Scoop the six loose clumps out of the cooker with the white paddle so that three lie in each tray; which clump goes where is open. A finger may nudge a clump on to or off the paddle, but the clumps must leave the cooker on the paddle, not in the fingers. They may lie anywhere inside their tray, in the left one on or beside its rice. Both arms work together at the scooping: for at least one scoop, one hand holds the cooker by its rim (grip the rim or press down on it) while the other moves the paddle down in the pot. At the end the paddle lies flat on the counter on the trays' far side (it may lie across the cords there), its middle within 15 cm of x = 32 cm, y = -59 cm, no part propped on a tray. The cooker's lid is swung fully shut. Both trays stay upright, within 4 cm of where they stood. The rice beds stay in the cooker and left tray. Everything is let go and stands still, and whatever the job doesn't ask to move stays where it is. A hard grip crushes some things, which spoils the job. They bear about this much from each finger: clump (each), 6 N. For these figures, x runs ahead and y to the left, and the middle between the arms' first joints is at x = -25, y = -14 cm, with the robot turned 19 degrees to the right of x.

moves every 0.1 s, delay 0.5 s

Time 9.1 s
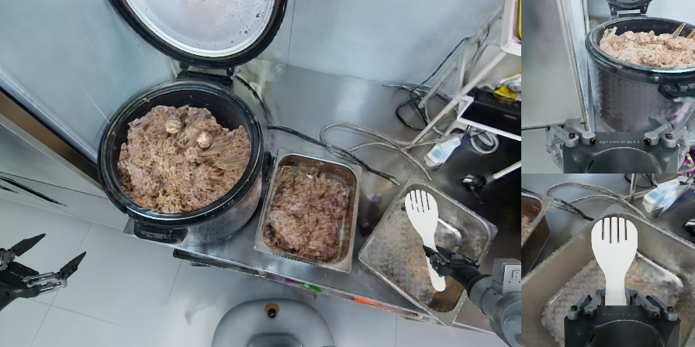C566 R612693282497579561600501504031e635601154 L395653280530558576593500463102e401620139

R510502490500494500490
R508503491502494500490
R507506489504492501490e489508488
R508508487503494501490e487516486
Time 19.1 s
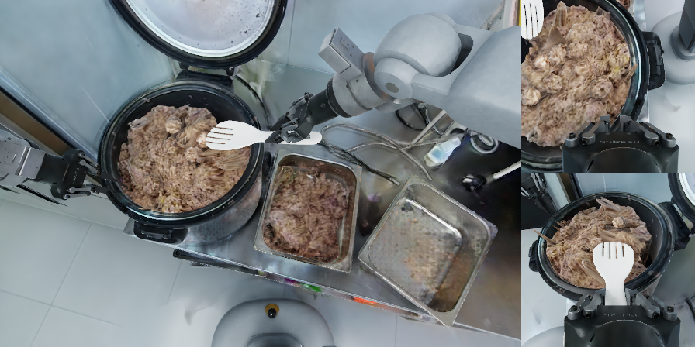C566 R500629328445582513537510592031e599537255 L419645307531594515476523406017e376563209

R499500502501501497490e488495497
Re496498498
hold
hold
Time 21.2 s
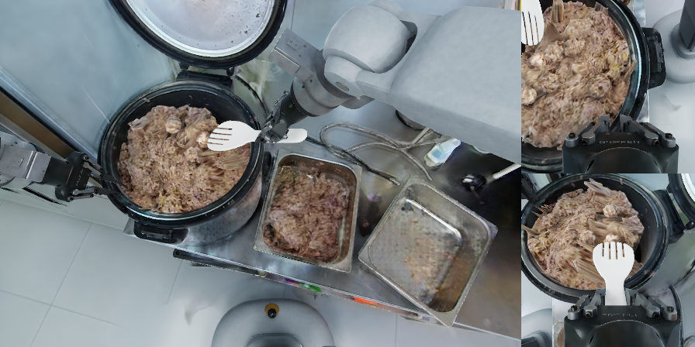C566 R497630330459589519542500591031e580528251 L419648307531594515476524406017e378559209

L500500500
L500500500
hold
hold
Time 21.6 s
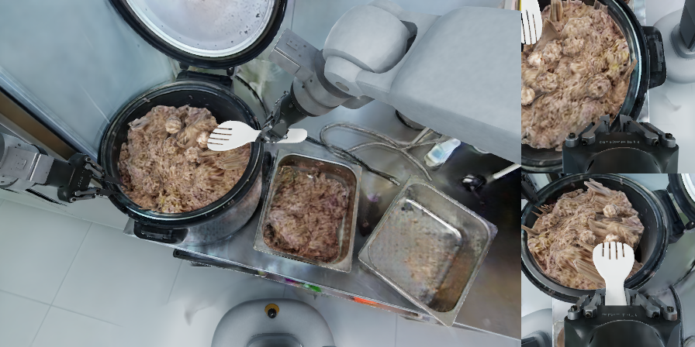C566 R497630330459589519542500591031e580528251 L419650307531594515476523406017e379558209

L500502500
L500504500
L500504500
L500504500
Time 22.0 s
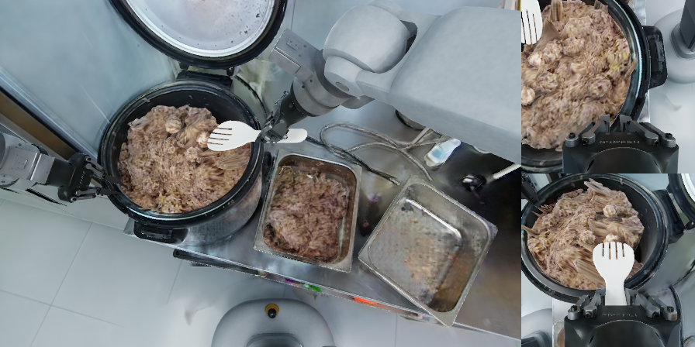C566 R497630330459589519542500591031e580528251 L419650307531594515476523406016e379558210

L500504500
L500504499
L500504499
L500503499
L500504499
L500504499
R500503500 L500503498
R501506500 L500504498
R501507499 L500504499
R501508497 L500503498
R500507498 L500504498
R500507498 L500504499
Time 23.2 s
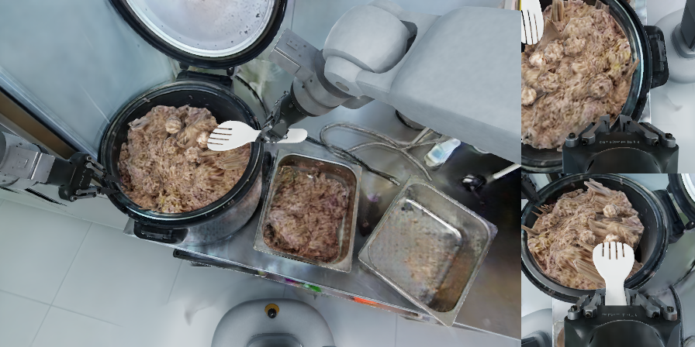C566 R497630330459589519542500591031e580528252 L419650308531594516476524406016e379558210

R501507498 L500503499
R501507498 L500503498
R501507498e498499500 L500504498
R500506498500500500490e498499500 L500504498
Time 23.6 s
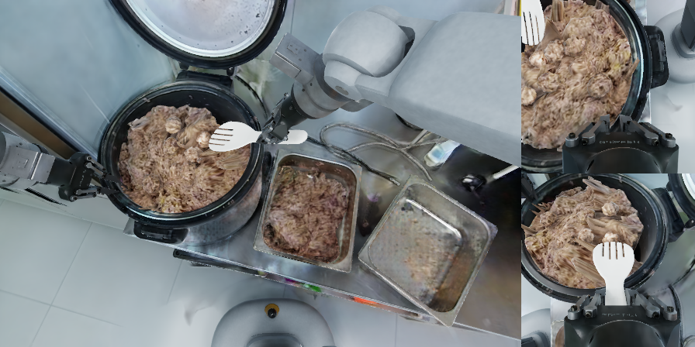C566 R498633330459589519542499591031e580528252 L419650308531594516476524406016e379558210

R500507497 L500503498
R500506497 L500503498
R500506497 L500504498
R500505498 L500504498
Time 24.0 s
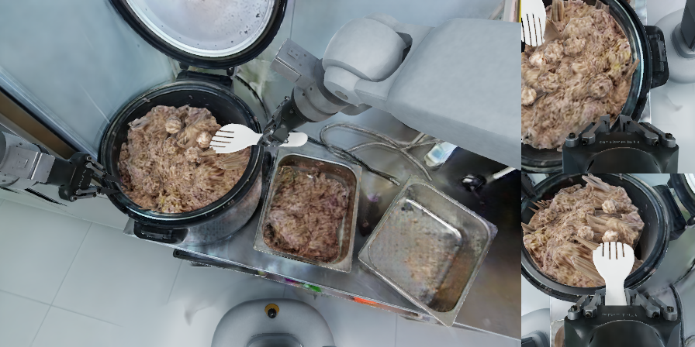C566 R498635330459589519542500591031e580529253 L419650308531594516476524406016e379558210

R500504498 L500503498
R499502499 L500503498
R499502499 L500504498
R500502499 L500504499
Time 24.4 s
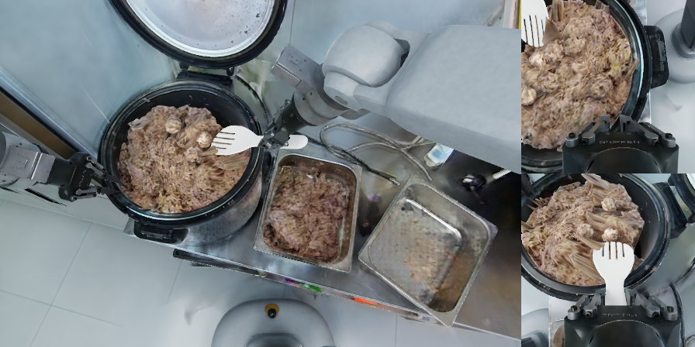C566 R498636329459589520542499591031e579529253 L419650308531594516476524406016e379558210

L500503499
L500503498
L499504498
L499504498
R499502499 L500503498
R499504500 L500503498
R499504500 L499504498
R498504501 L500504498
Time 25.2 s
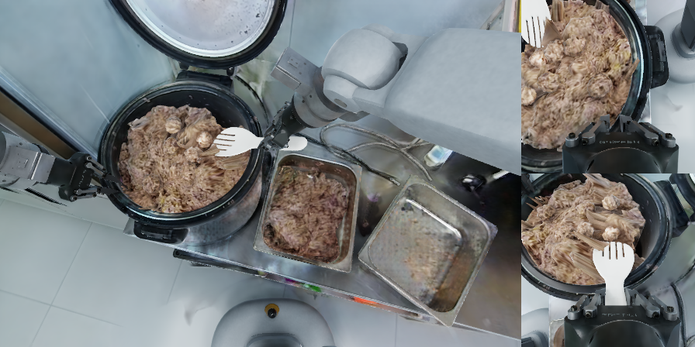C566 R498638329459589519542500591031e579529253 L420650308531594516476524406016e379558210

R496504501 L500503498
R496503502 L499503498
R496502502 L499504498
R496503502501500501490 L500504498
R496503502e506505505 L500503498
R497504500501500501490e507505506 L500503498
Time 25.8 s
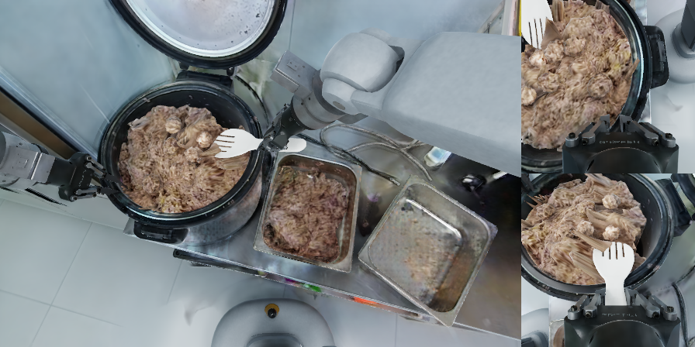C566 R498639329459589519542500591031e579530254 L419650308531594516476524406016e379558210

R496503501 L500504498
R496503500501499502490 L499504498
R496503501 L499503498
R497503501 L500503498
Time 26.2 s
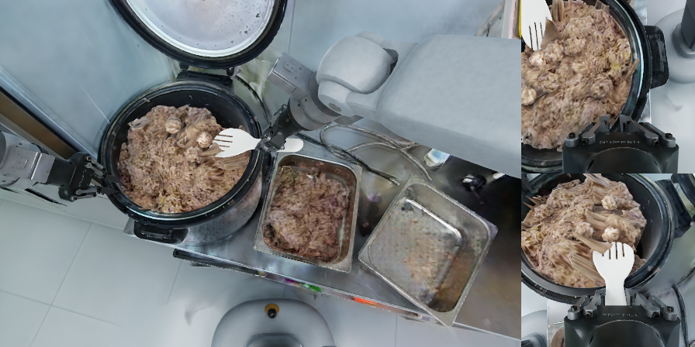C566 R496641330459589520542499591031e579530255 L419650308531594516476524406016e379558210

R496502502 L500504499
R495502502 L500504499
R495502502501500501490e504505506 L499503498
R495502502e506506506 L499503498
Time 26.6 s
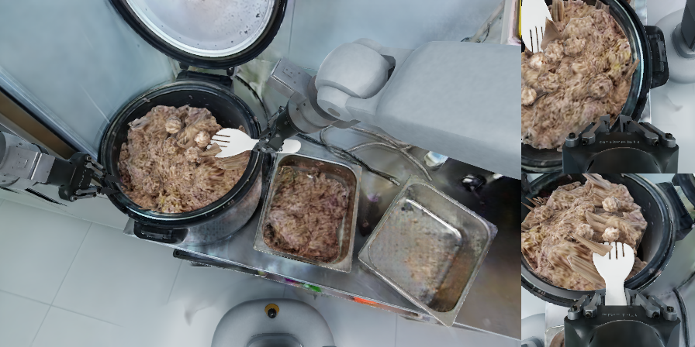C566 R495642330457588521541499591031e580532257 L419650308531594516476524406016e379558210

R497504501500500502490 L499504498
R497504500501500503490 L500504498
R498504500 L500503498
R498504500501500502490 L499503498
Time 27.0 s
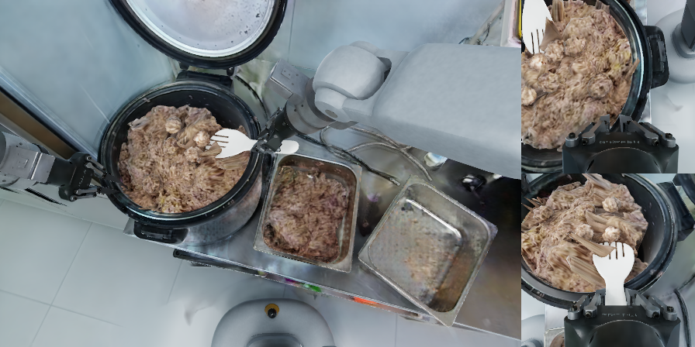C566 R494643331456587522542498591031e581533259 L420650308531594516476524406016e379558210

R497504501501500503490 L499504498
R497505500 L500504498
R497504500500500502490e509508506 L500503498
R496502501e509508506 L499503498
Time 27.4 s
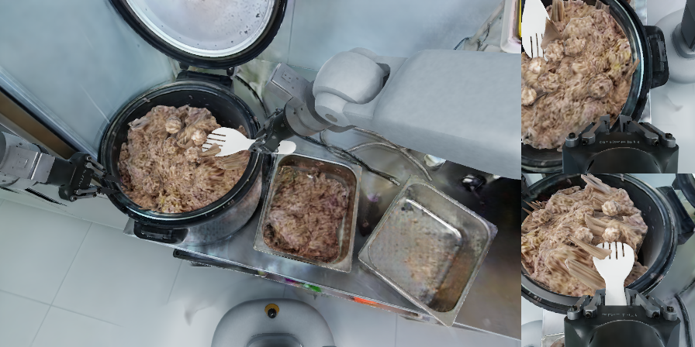C566 R493644332454586523542499591031e583535260 L420650308531594516476524406016e379558210

R496501501500500501490 L499504498
R495500501 L500504498
R495500502501500501490 L500503498
R494500502 L499503498
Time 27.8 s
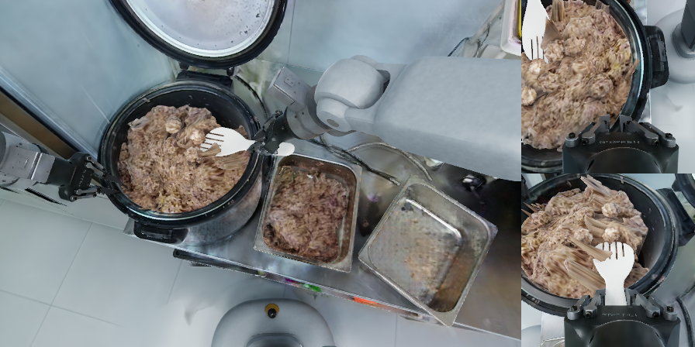C566 R491646332451584524542499591031e584536261 L420650308531594516476524406016e379558210

R495502502501500501490 L499504498
R494502502501500502490e506507506 L500504498
R495503501e508508506 L500503498
R496502500500500502490 L499503498
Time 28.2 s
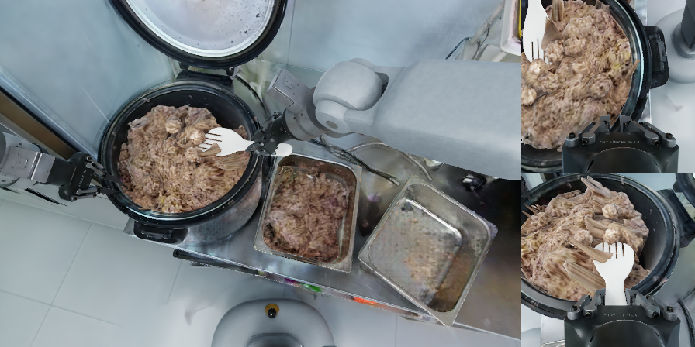C566 R490646333450583524542499591031e586538263 L420650308531594516476524406016e379558210

R496502501 L499504498
R496502502501500502490 L500504498
R495501502 L500503498
R495501501 L499503498
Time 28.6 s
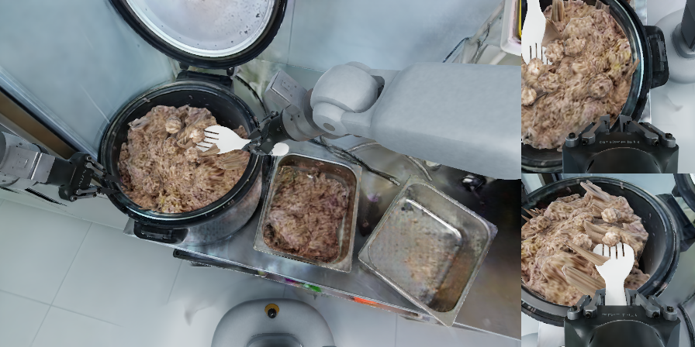C566 R488647334448582525542499591031e587540265 L420650308531594516476524406016e379558210

R495500501 L499504498
R495499502e503505504 L500504498
R495499502e503506504 L500503498
R496498502 L499503498
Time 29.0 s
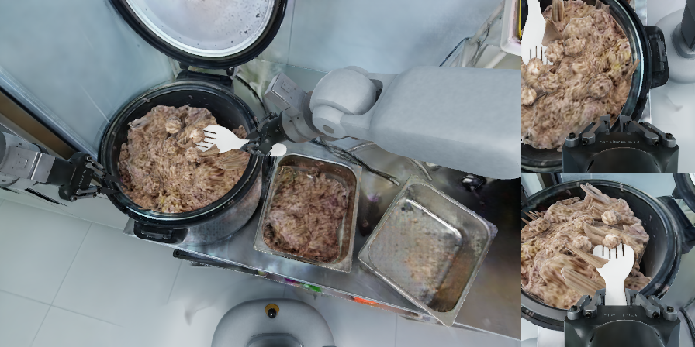C566 R487648334446580526542499591031e588542266 L420650308531594516476524406016e379558210

R498498501 L499504498
R499498501 L500504498
R499498501 L500503498
R499498501 L499503498
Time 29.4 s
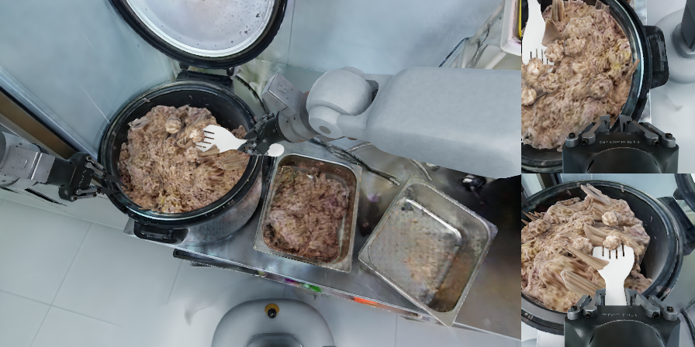C566 R486648335446580525542499591031e588543267 L420650308531594516476524406016e379558210

R499498501 L499504498
L500504498
L500503498
R501498500502500503490 L499500498
R503498499503500506490 L499498498
R507499496504500508490 L500495499
R509500494504500509490 L500492501
R508501493503500508490 L500491502
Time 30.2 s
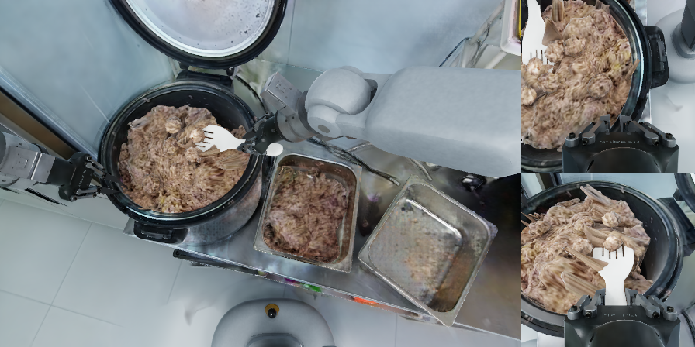C566 R485648335446580526542499591031e590544267 L419650308531594516476524406016e379558210

R507502494502500507490 L500491501
R505497495500500504490 L504493504500498500500e508487502
R504492497 L508495507500496501500e511483507
R502487498500499500490 L509498508499496502500
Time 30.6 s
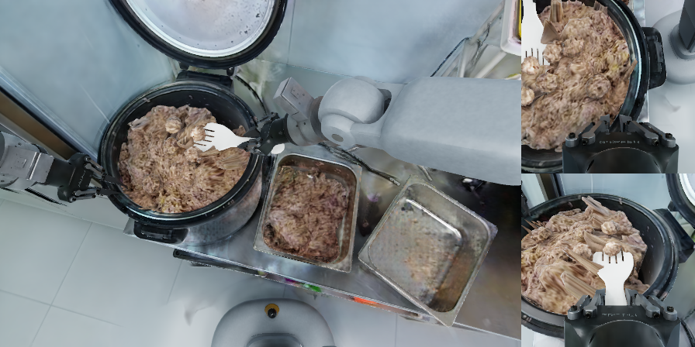C566 R487646335437572530542498591031e596546266 L419649307531594514476523406016e380557210

R502485499500498500490 L512498507498496501500
R502488501 L509498507499497500500
R504492501500498499490 L508499508499496500500
R506497499500495499490 L510499508499495501500
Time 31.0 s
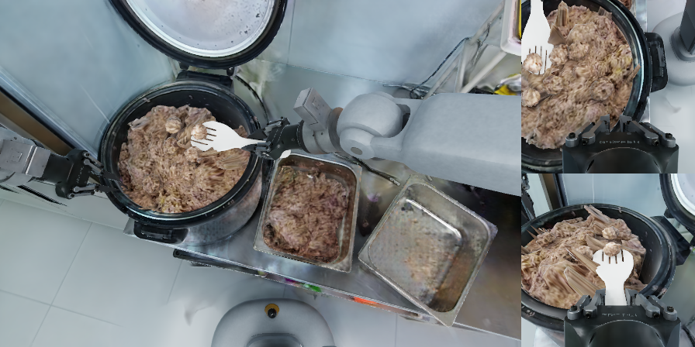C566 R489644333433567531542499591031e602547264 L421646308530594515478523405016e382554211

R508498501500495499490 L512499509499495501500
R509498501500496499490 L513500509498496500500
R508498500499496499490 L512500509498496501500
R507498500499496499490 L509499509499496501500
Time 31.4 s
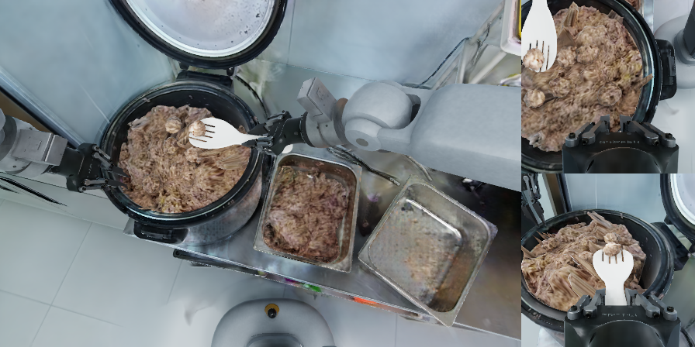C566 R489639333432568529539500592031e603546262 L425646311529595514483520403016e385550215

R507499502500496499490 L510499508499496501500
R507500501500496499490 L510500508499495501500
R507500500500496499490 L512499509499495501500
R507500500499495499490 L512500509499495500500
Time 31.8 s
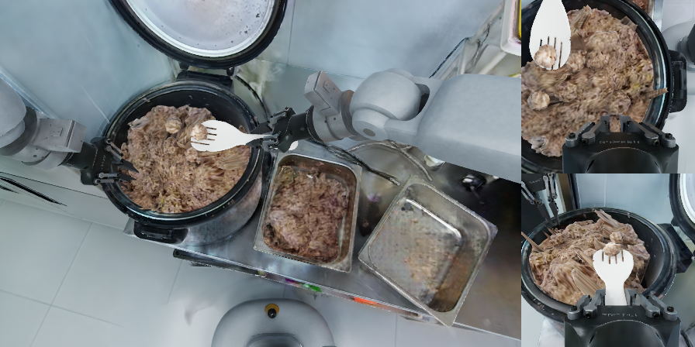C566 R491638332431568523531499595031e604546262 L430646314527595513489517402016e389547221

R507500500499495499490 L512499510499495500500
R506501501500496500490 L509499508499496501500
R505501500500496500490 L509499508499496501500
R506502500499496499490 L510500508499496501500
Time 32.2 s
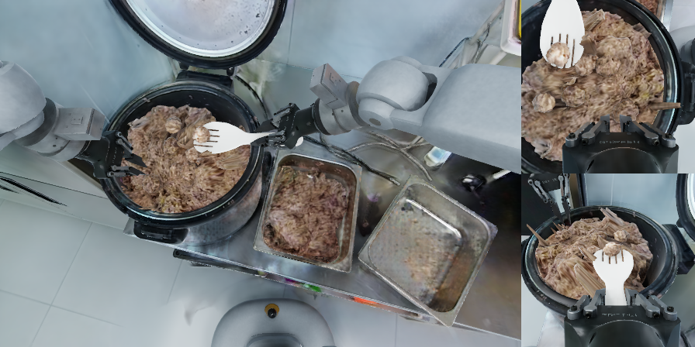C566 R494637332431569519525498597031e604546262 L435646317525596513495514401016e392544225

R506501500499497499490 L509500508499496501500
R505502500500497499490 L509499508499496500500
R504502499500496499490 L508499507499497500500
R504502500499497499490 L507499507499497501500
